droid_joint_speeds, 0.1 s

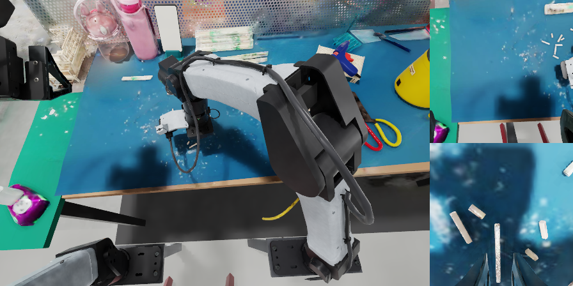R joints 39 127 97 -60 0 -63, 328 37 21, 1 1 -100, 98 20 1, 20. L joints 13 77 97 -84 5 12, 271 278 302, 46 1 -89, 0 -100 -1, 98. Camera 51 4 543, 42 -2 -91, -4 -100 0

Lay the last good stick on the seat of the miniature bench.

[0.00, 0.04, -0.01, 0.00, 0.00, -0.01, 0.79, 0.00, 0.00, 0.00, 0.00, 0.00, 0.00, 0.00]
